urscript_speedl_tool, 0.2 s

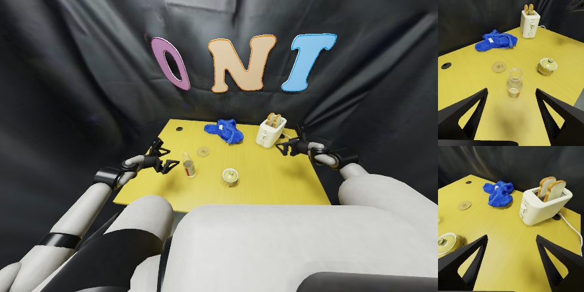R 345 451 462, -36 50 79, 91 0 41, 89. L -227 470 382, 64 49 60, 68 1 -73, 89. Base. Camera 681, 0 72 70, 100 0 0

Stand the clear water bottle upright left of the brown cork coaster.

speedl(in_tool([0.000, 0.000, 0.000, 0.00, 0.00, 0.00]), a=5) # right
rq_move(2) # right
speedl(in_tool([-0.081, 0.016, 0.027, -0.13, -0.05, 0.01]), a=5) # left
rq_move(2) # left
set_base([0.000, 0.000, 0.00])
